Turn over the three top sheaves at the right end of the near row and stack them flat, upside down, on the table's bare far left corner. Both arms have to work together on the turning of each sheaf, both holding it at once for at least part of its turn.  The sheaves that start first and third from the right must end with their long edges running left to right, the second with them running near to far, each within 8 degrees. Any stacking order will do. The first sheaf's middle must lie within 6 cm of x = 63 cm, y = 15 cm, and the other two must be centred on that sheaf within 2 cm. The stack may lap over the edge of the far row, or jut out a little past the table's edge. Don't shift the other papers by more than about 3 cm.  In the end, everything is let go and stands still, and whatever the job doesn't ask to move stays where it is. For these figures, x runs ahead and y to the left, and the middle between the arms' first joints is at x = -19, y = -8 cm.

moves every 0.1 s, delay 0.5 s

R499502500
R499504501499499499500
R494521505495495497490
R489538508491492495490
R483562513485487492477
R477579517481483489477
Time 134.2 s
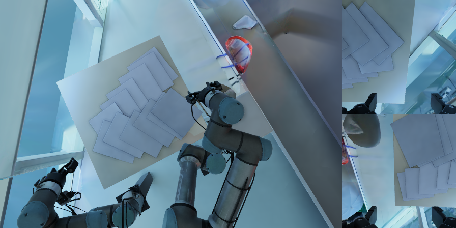C584 R529712302478586545411502454087 L381719217478589539413499451088

R474592519479480486473
R472599521478478484474
R471603521478477482472
R470604521478476481474
R473594519481479482478
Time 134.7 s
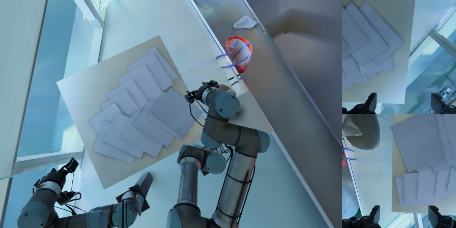C584 R526722304479591536415501447077 L381719217478589539413499451088

R476583516484481484479
R483559512489487488490
R489538508493491492492
R493522505496495495500
R496511503498497498500
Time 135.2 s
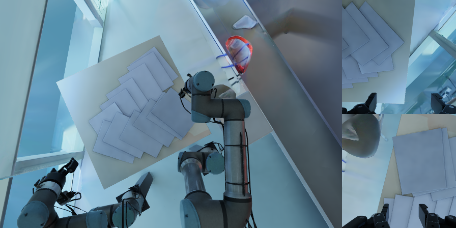C584 R518752311490599510430500429040 L381719217478589539413499451088

R498505502
R499502501
hold
hold
hold
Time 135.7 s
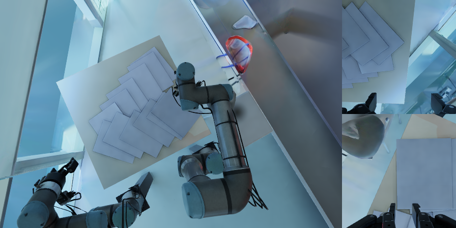C584 R514767314500600500438500421030 L381719217478589539413499451088

hold
R501502500
R502504500
R507521496
R513538492
R521561488
R527578484
R531591481
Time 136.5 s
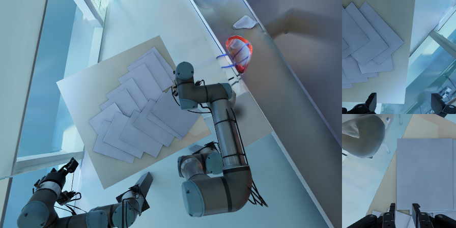C584 R514767314500600500439500421030 L381719217478589539413499451088

R534598479
R533598479
R532595479
R525581483
R519568486
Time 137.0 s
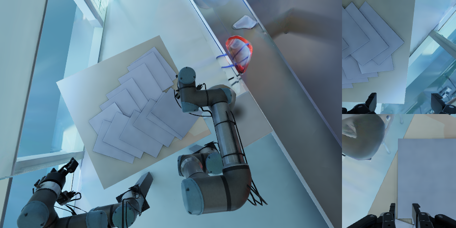C584 R519782312500600500439500421030 L381719217478589539413499451088

R512551491
R507538494
R504525496
R502516497
R502509498
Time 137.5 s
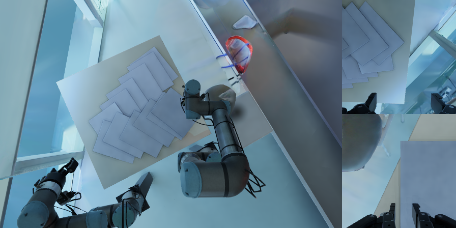C584 R528810307500600500439500421030 L381719217478589539413499451088

R501505498
R501503498
R501502498
R501501499
hold
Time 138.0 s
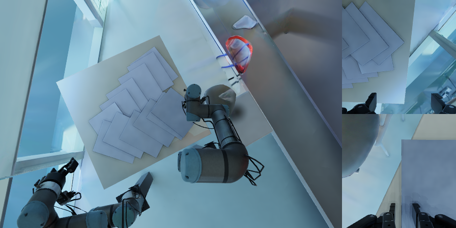C584 R529819305500600500439500421030 L381719217478589539413499451088

hold
hold
hold
R500500500500499500470 L502500501
R500500500500499500470 L503500502
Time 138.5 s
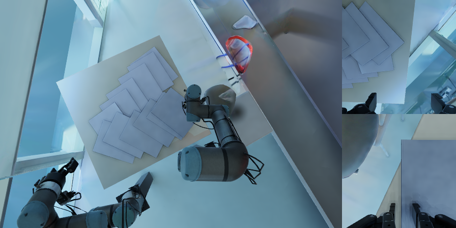C584 R530820305500600500439500421030 L381719217478589539413499451088

R500500500500500500470 L515501509499496497500
L527502515498494494500
R500500500500500500484 L544503525498490491491
R500500500500500500492 L557503532497487488491
R500497500500500500492 L566504537497485486485
R500493500499500501492 L572504540497484485485
R500478501497500502492 L574504542498484485488
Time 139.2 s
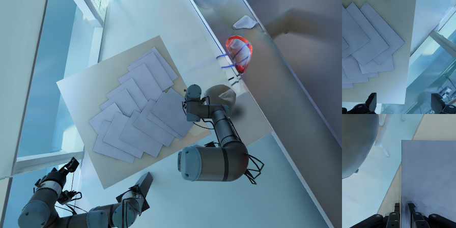C584 R530820305500600500439500421009 L383719218478590538414500450088

R500464502494500504492 L576504543498484484489
R498446499491500507492 L577504543499485484489
R496432496488500510492 L578504543499485484490
R489420487485500512492 L578504543500485484489
R483411479482500514492 L578504544501485484489
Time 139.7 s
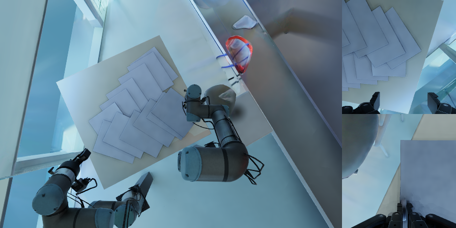C584 R530819305499600499439499421009 L401720229486593533422510438073

R475409467480500516492 L578504544501485484489
R469409459479500517492 L578504544502486484489
R461415449478500517492 L578504544503486484489
R455421442478500517492 L578504545503486484489
R449431435478500517492 L578504545504487485489
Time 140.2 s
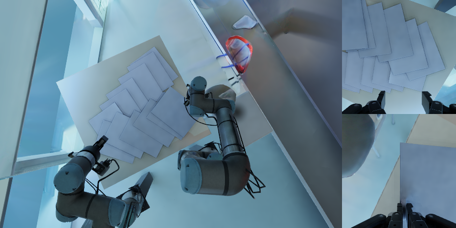C584 R528801303490599487440484422009 L423722242496595531436521426062

R444440431478499517492 L577504544504487485489
R440447440480495515492 L571508542504489486491
R436453451482492514492 L564513540504490488492
R433455471485486511492 L549523535503493491500
R431456488487481508492 L536532530502495494500
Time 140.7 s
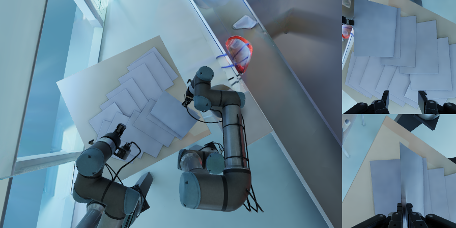C584 R517776289474590465445456429009 L446724255507594534452533419046

R434458500490479506492 L524538525501497497500
R437461506491479505492 L516540521
R451470507494483503492 L510532515
R464479506496488502492 L506524511
R478487504498492501492 L503515506
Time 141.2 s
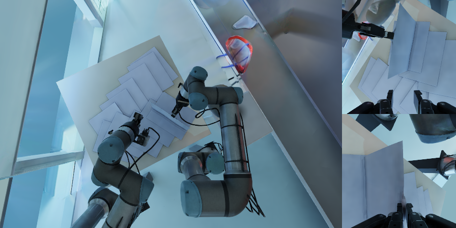C584 R499761274465577446458436436009 L465727268514591539465541416037

R487493502499495501492 L502509504
R493496501 L501505502
R497498500 L501503501
hold
hold
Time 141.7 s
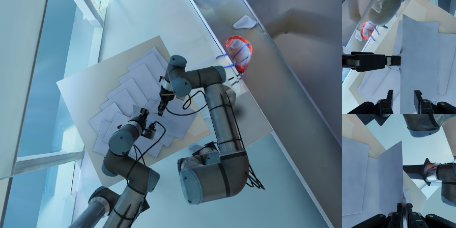C584 R484751276473571435472430434009 L469737273515591539467542416037

hold
hold
hold
hold
hold
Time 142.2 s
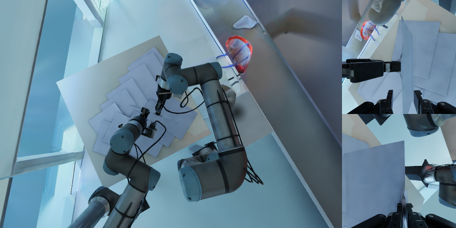C584 R482750276474571434474429434009 L469738273515591539467542416037

hold
hold
hold
L500501500
L500502501
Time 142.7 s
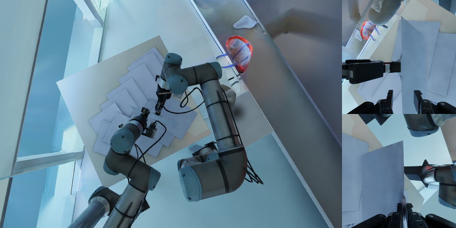C584 R482750276474571434475429434009 L469738273515591539467542415037

L502512506
L504522511
L506536517
L508546521
L508549522
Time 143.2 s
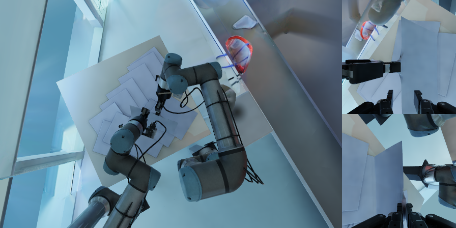C584 R482750276474571434475429434009 L469738273515591539467542415037

L509549522
L507538518
L506527515
L504516511500500500463
L503508508500500500463
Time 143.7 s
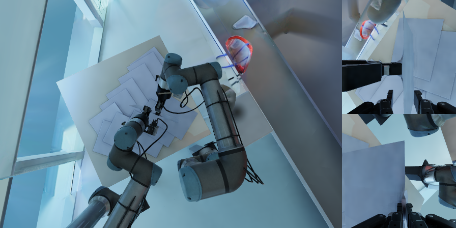C584 R482750276474571434475429434009 L471747277515591539467542415037

L502504506500500500463
L501500505
L501498504500500499480
L500499502500500500491
L500499501500500500491
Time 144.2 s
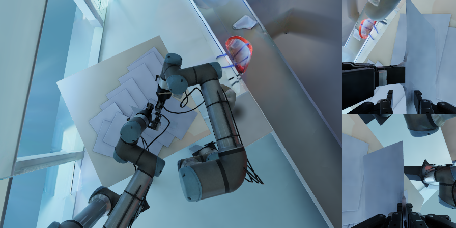C584 R482750276474571434475429434009 L473757282515591539467542415037

L500499501500500500491
hold
hold
hold
R499500500 L499499501
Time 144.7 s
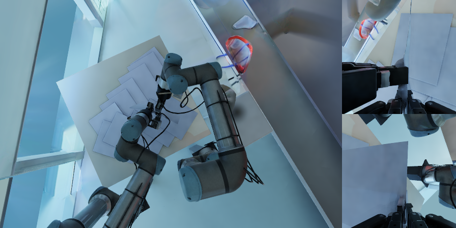C584 R482751276474571434475429434009 L473757283515591539467542415009

R498500501501500499492 L498499501501500499491
R491500504506498498492 L492499505506498498491
R485501507510497496492 L486499509511497496491
R477501511517494494492 L477498513518494494491
R470501514522493492492 L470496517523493492491
R465500517526492491492 L464495519526491491491
R462500518528491491492 L461494520529491491491
R460500519529490492492 L459494521530490491491
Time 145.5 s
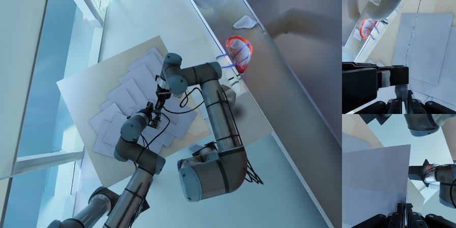C584 R481751277476573436474431432009 L472757284516590541468544416009

R460500519530490492492 L458493521531490491491
R460501519529490493527 L458493520530490492491
R460501519529491493527 L458493519530490493491
R463501517524492495527 L461494517525492495491
R466501515519494496527 L464495515520493496491
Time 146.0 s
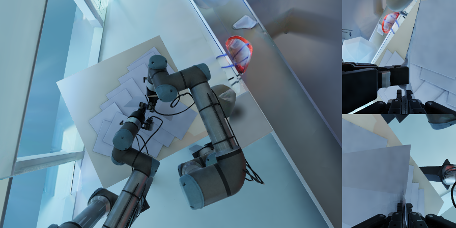C584 R472751282487588455475453415009 L463756290518575563479566428009

R470499516513496498516 L467498512513495497491
R474498515508498499500 L469500511508496498491
R482491523505499499500 L457503514504494499491
R489485531 L445505517502492500491
R507485537502502499500 L427506523501487500491
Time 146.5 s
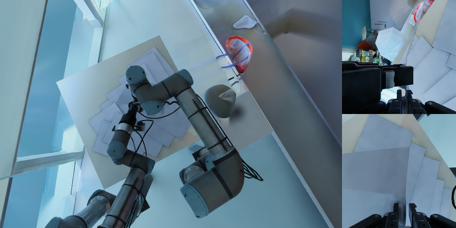C584 R460751287497598481482480404034 L451754296516551584490586449009

R523488541502505499500 L412508526501484500491
R547503536503510499500 L401509529501481500491
R566517530504515499500 L394510530501480500491
R581530523506519499500 L390511530501479500491
R590539518506521498500 L388511531501478500491
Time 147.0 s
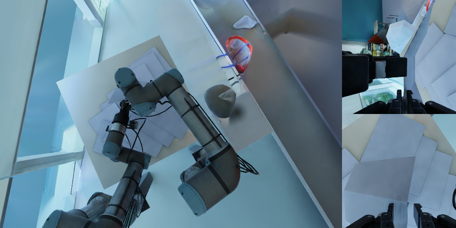C584 R455749294498599488483488402035 L438755301510546588495589455009

R595544515507523498500 L387511531501478500491
R597547514507523497500 L387511531501478500491
R588543511506521497500 L386512530500478500491
R578538509505518497500 L386512530500478500491
R556528506503513498500 L387512530500478500491
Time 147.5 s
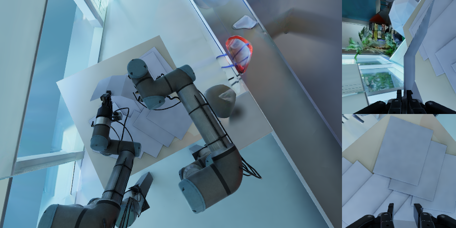C584 R472752304498600492470492405035 L408757310492545589504589455009

R537519504502509499500 L387512530501478500491
R521511502501505499500 L397518526500480500491
R511506501 L407524522500482500491
R506503501 L434538511499486499491
R503502501 L457551502498491499491
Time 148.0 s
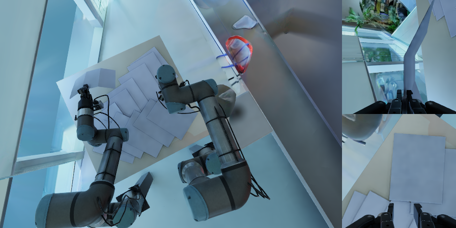C584 R498764308500600499450499413035 L374761319472544585514590458009

L483559487496494497491
L501562476494497496491
L513563466492498495491
L520564459489499494491
L523564459488500493491
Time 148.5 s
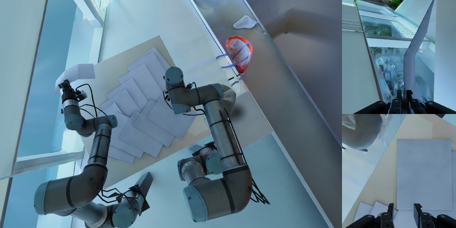C584 R503767308500600499447500415035 L346768326457545578521589461009

L523564460488500493491
L521562464489500493491
L519561469489500494491
L516558474490500494491
L513554479492500495491
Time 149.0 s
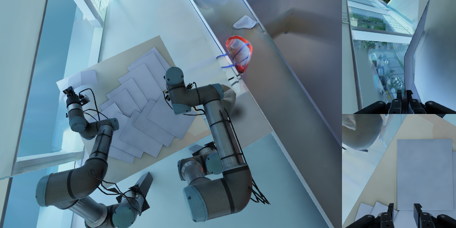C584 R503767309500600500446500416035 L348787317457553573527585454009

L510546484494500496528
L508540488495500497527
L505529492496500498525
L503519496497500498523
L503508496498500499515
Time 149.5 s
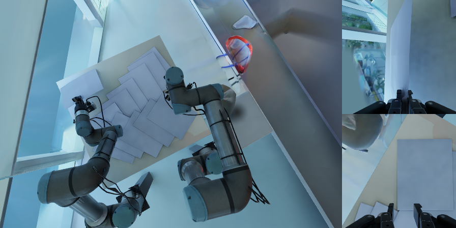C584 R503767309500600500446500416035 L353804308460563567532578446010

L504502496
L508499488
L513498480
L516489473499500499500
L519482468497500498500
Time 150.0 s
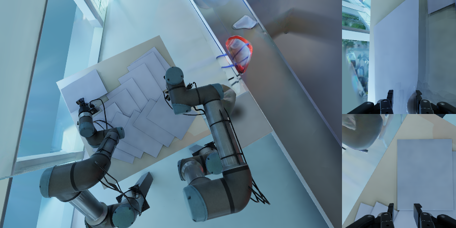C584 R503767309500600500446500416035 L355813306462566564534575443037

L520464466493500496500
L520448466489500494500
L518442469488500493500
L516441473488500492500
L512455480491500494500
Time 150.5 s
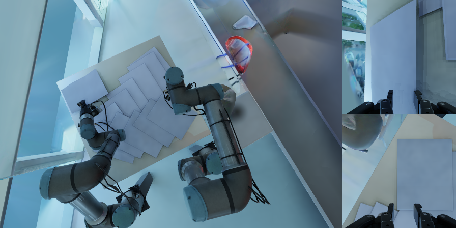C584 R503767308500600500447500416035 L357812301463568563534574442037

L508469486493500496500
L505481492496500498500
L503489496
L502494498
L502497499
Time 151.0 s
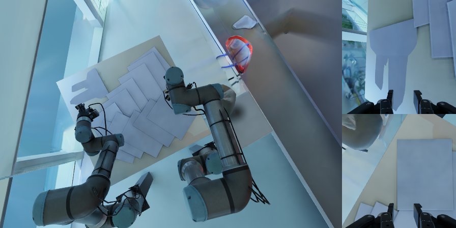C584 R503767308500600500447500416035 L363798292467576555539564434037

L501498500
hold
hold
hold
hold
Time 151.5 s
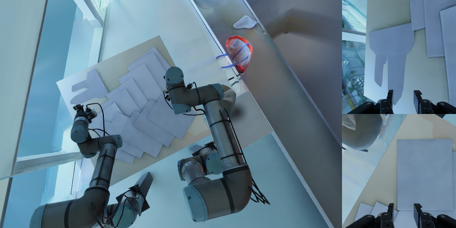C584 R503767308500600500447500416035 L364793290468579553540561432037

hold
R501502499
R501504499
R507521496
R513537493
R522560490
R528578487
R533590485
R535598483
R535598483
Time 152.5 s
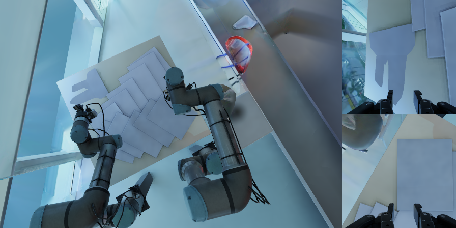C584 R504770308500600500447500415035 L364793290468579553540562432037

R533596483
R526582486
R520568489
R513551492
R508539495
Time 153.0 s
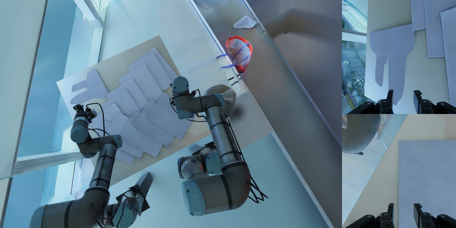C584 R513794305500600500447500415035 L364793290468579553540562432037

R504526497
R502517498
R501510499
R501506499
R501503499
